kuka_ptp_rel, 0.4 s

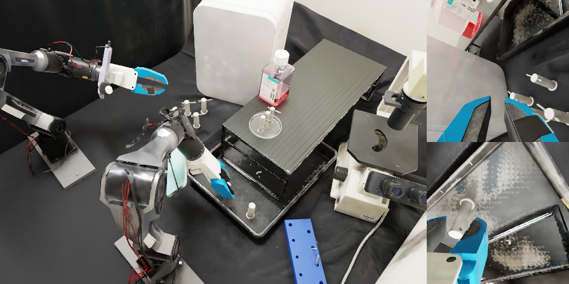R joints 35 81 -44 -31 57 50, 275 -242 50, 33 -30 -90, 68 73 0, 38. L joints 25 70 -23 90 -60 146, 345 118 178, 68 -66 -32, -53 -14 -83, 13. Camera -108 -562 904, 44 44 -79, 71 -71 0

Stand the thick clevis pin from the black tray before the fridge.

R: PTP_REL {A1 -0.04, A2 -0.01, A3 0.12, A4 -0.03, A5 -0.14, A6 0.04}
R: GRIP(39.5)
L: GRIP(13.8)
